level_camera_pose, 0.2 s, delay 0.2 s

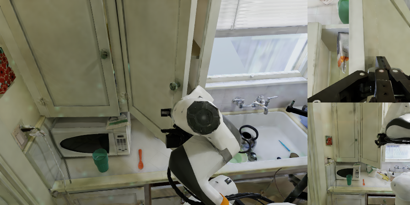R 83 477 559, -5 61 79, -100 -1 -6, 0. Camera 1077, 0 61 79, 100 0 0
R521619390495561579400499494000

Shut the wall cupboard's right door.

R532621401493562578400500492000
